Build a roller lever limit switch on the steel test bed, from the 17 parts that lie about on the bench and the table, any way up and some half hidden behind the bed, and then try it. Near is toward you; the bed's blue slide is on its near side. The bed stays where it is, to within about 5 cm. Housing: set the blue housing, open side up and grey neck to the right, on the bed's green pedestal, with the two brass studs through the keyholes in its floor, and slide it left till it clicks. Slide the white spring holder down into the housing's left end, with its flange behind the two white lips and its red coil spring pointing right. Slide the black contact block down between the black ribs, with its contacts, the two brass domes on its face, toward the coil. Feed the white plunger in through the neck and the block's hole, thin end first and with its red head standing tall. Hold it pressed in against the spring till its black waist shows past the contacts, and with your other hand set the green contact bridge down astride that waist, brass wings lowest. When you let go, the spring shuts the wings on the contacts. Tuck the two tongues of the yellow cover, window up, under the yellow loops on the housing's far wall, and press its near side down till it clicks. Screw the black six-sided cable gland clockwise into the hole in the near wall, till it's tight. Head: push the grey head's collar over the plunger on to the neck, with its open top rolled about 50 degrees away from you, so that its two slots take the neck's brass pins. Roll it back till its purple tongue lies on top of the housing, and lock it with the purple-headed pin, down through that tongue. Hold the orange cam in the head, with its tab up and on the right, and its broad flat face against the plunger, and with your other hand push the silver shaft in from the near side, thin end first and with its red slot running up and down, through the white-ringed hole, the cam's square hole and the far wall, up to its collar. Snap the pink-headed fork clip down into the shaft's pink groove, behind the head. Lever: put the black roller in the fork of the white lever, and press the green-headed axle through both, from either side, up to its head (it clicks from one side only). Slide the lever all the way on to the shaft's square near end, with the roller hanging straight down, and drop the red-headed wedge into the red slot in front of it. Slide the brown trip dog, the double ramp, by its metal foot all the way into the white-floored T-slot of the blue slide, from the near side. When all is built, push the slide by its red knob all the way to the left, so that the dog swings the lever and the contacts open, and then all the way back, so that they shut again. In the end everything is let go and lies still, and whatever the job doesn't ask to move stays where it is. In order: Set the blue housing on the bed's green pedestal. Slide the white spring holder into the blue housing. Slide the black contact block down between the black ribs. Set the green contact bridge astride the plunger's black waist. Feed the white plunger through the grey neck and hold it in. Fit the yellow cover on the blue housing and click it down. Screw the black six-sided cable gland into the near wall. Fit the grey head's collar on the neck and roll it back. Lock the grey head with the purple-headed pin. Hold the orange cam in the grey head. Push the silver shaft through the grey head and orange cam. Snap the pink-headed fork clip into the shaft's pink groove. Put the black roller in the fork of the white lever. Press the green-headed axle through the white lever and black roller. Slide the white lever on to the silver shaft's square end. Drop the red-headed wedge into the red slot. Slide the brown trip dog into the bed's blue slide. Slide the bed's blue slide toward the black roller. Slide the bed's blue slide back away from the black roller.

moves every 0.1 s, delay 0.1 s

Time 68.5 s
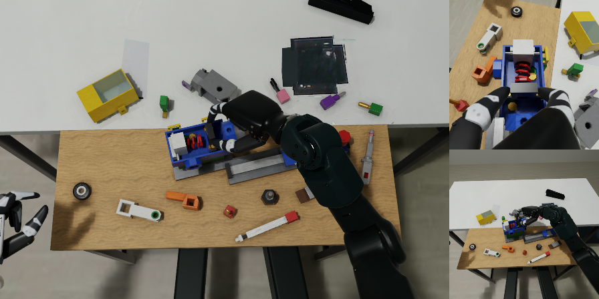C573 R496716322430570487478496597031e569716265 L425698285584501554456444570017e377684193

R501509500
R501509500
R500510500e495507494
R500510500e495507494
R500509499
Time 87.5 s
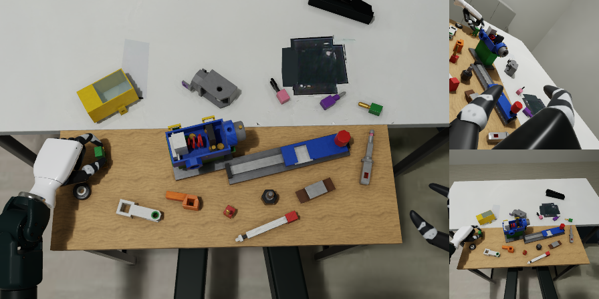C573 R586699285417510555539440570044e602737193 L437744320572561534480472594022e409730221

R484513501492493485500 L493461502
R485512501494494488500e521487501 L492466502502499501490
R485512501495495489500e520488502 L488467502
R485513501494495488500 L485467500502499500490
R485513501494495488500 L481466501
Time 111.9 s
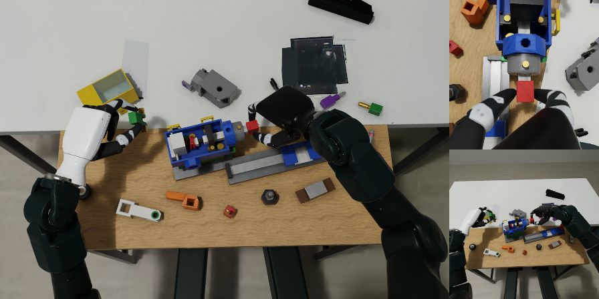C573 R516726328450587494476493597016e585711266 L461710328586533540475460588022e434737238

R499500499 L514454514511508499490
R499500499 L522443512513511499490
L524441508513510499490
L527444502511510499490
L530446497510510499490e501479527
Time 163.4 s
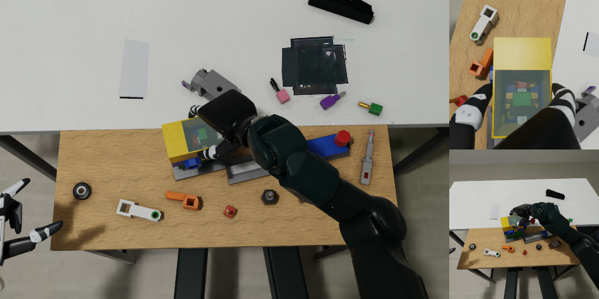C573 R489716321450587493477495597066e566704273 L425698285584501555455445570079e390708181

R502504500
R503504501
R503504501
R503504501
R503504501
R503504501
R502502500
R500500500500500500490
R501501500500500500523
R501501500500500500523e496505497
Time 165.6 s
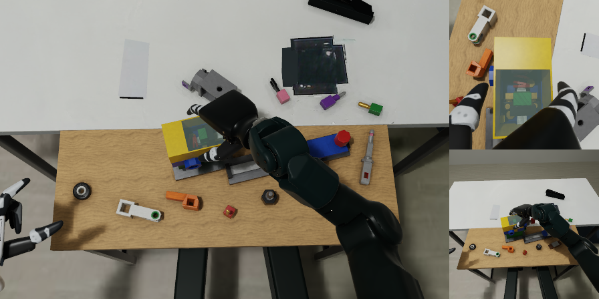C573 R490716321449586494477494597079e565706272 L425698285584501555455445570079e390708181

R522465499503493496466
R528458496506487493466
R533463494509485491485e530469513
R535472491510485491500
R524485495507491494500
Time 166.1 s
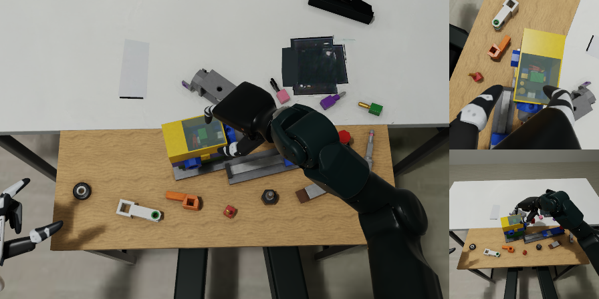C573 R499703316459591490459492591048e573697276 L425698285584501555455445570079e390708181

R525494493506492494500e532480502
R528498485506487492500e538478500
R536502485509485490500
R537503488510486491500
R523505491505491494500e530484496
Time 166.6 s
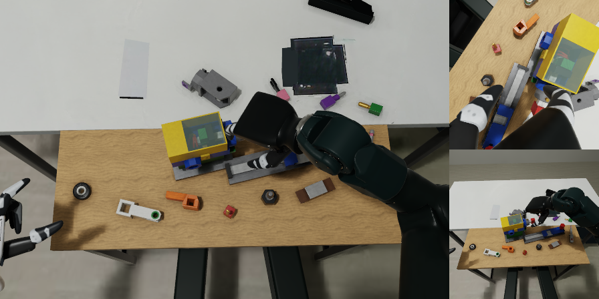C573 R511702308473596492438489578048e587690276 L425698285584501555455445570079e390708181

R520514491503492495500e529485494
R524518490506490493500
R522514491506491494500
R518522490504492495500
R516531490503491495500e519504489
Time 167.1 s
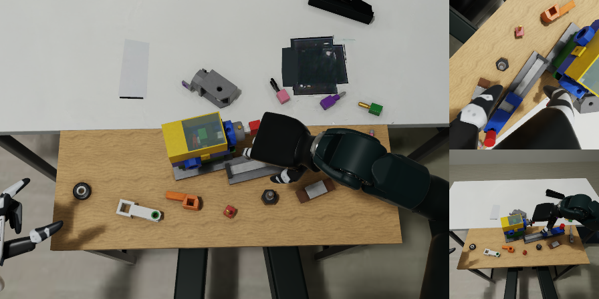C573 R519709302485599496425491565048e598687273 L425698285584501555455445570080e390708181

R516536488503490494500e519506488
R514522494502495496500
R509522496502496498500
R507531496502495498500
R507537493501494497500
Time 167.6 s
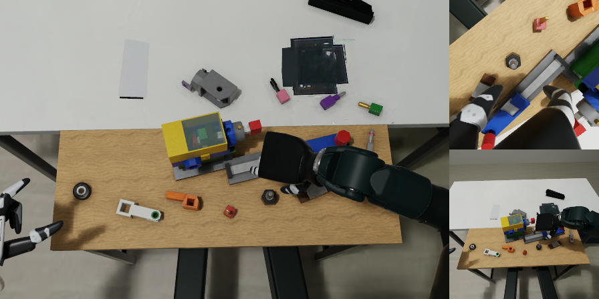C573 R524722299492600501417493555048e603691269 L425698285584501555455445570080e390708181

R505527494500497498500
R502521496500498499500
R501520497500497499500e503502497
R500520497500497499500e502500499
R502516499
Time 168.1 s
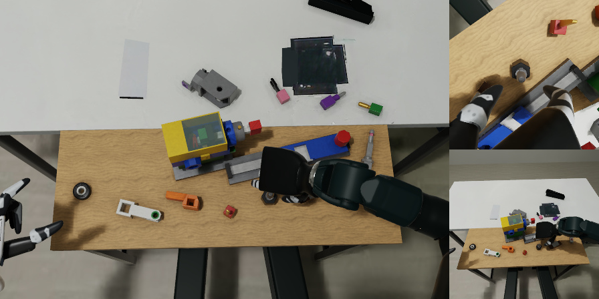C573 R525734297495600501414495550048e605695266 L425698285584501555455445570080e390708181

R502507502
R501507500
R500508500
R500509499500498500500e501494502
R500508499e502493503
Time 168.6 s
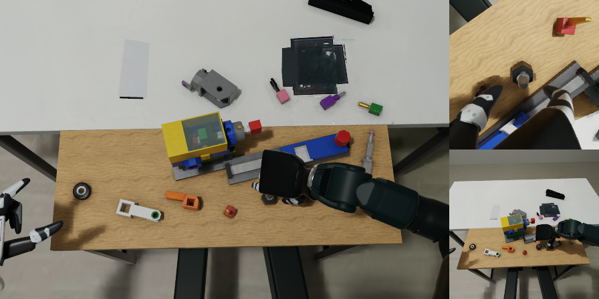C573 R526740297496600502413496549048e605697265 L425698285584501555455445570080e390708181

R501505502
R500502505
R500502502
hold
hold
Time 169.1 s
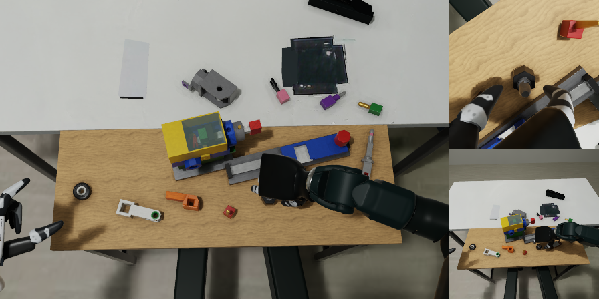C573 R526743297497600502412496548048e605696265 L425698285584501555455445570080e390708181

hold
R499506501
R499512501501499500500
R500513500
R499512498
R498510499e498497503
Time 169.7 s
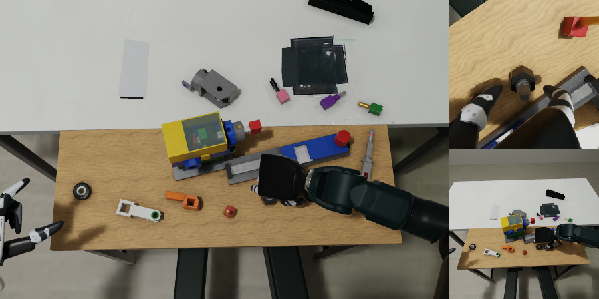C573 R526746298497600503412495548048e605697265 L425698285584501555455445570080e390708181

R499510498e499495503
R500506501
R499501504
R500503502
R499504501
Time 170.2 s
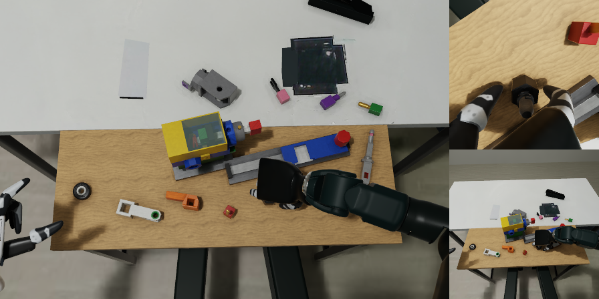C573 R526751297497600502412496547048e605697265 L425698285584501555455445570080e390708181

R499503500500500500460
R499502499499500500460
R499501500500500500478
R500500500500500500478
R500500500500500500478e500496502
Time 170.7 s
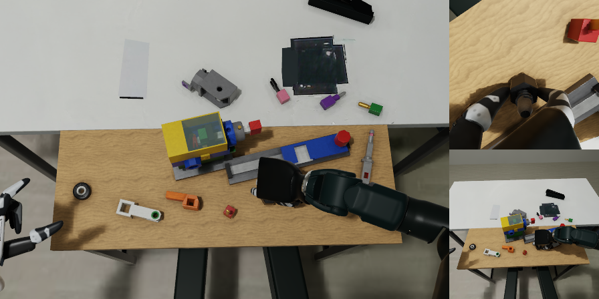C573 R526751297497600503412496548029e604697265 L425698285584501555455445570080e390708181

hold
hold
hold
hold
R500488500 L506501501496503494466
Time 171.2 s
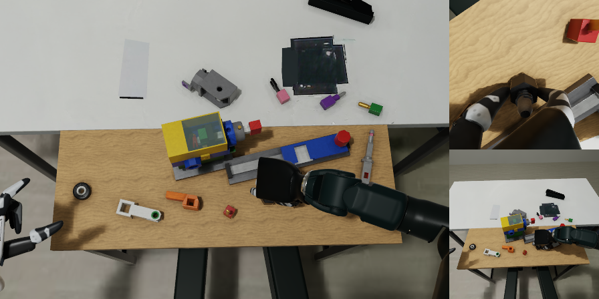C573 R525751297497600503412496547029e604696265 L425698285584501555455445570080e390708181

R500476499 L512502502493505487466
R500466501499502505490 L522504504491507485485
R499459506499505511490 L529504505491507485500
R502463508498508514490 L535503505492507484500e512522511
R503467507497509515490 L537503505492507483500e516527512
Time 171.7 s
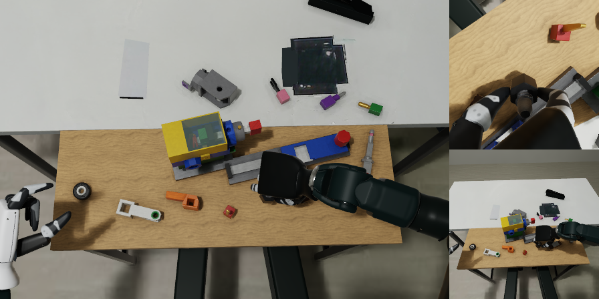C573 R524739297487599499415489551029e607693265 L433700286587490548451465580048e391710184

R503470506496509516490 L539502506492507483500
R503473505496509516490 L540502506493507484500
R503485503498506509490 L526500503496505490500
R503486502498505509490 L526500504496505489500
R499479503496506514490 L531501506493506487500
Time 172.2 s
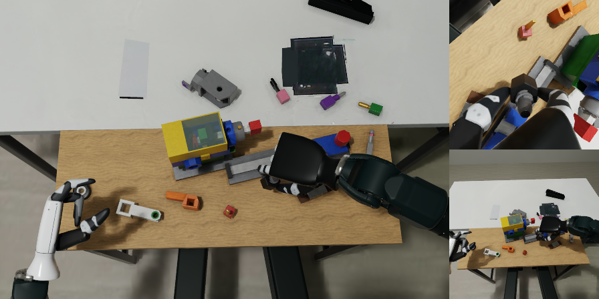C573 R524725300464593498427473563029e613692261 L449701288587475542454487588048e397721189

R500483503497505511490 L527501504495505490500
R502485504498506510490 L528499504496505489500
R499480503497507513490 L532501506494505487500
R500484502497505510490 L527501505495504489500
R500485502497505510490 L528499505496504489500
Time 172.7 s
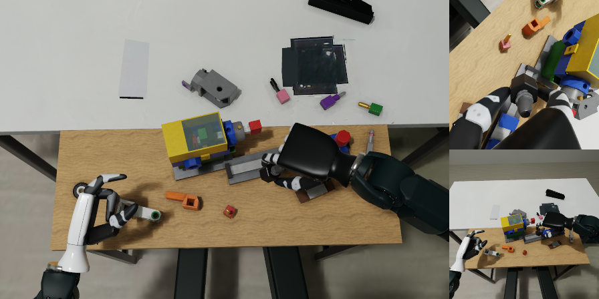C573 R523715302445583498441462571029e616695257 L462703290585463538461505592048e404728195

R499480503497506513490 L532500507494505487500
R499484503498505511490 L528500505495505489500
R499486502497505511490 L529499505495504489500
R498482503496507514490 L532500506493505487500e519512519
R498485502498505511490 L528500504495505489500e512508518
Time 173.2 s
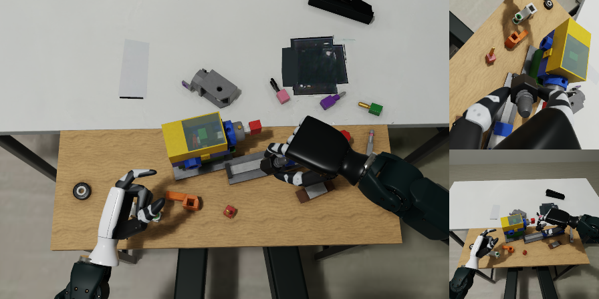C573 R523707304430571501456456578029e617698255 L475704292580452537469520593048e413735201

R497488500497504510490 L529500505495505490500
R497483501496506514490 L533500508493505487500
R497485501497505511490 L529500506495504489500
R496489500497504511490 L529499506495504489500e517507518
R496485501496506514490 L532501508493505487500e518506521
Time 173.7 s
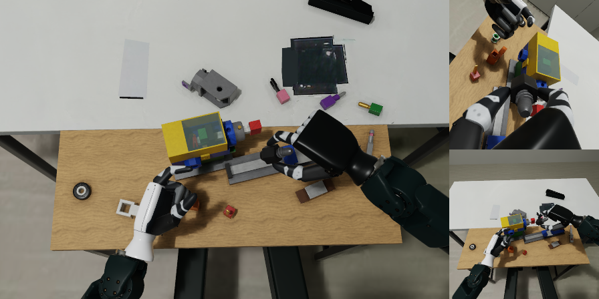C573 R523699306418557506473452584029e616703252 L488704294572441536482534592048e423741208

R497488500497505511490 L528500505495505491500
R496493498497504511490 L529498505495505489500
R497491500497506515490e487527488 L533498507493506486500
R497494499497504511490e488523490 L526499506495504490500e518504516
R496502496497500505490 L526496506495504490500e516502518
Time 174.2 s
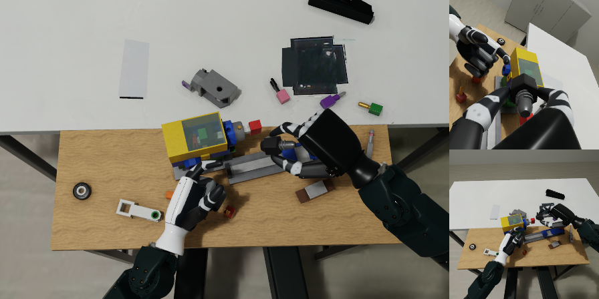C573 R522693308409539513492452587029e613710249 L502704297563432537497546589048e433744215

R497502497 L526497507494505489500
L524497506495505490500
R499498499 L521495505495504491500
R499498499 L518494505495504491500
L516494505496503492500e513500512
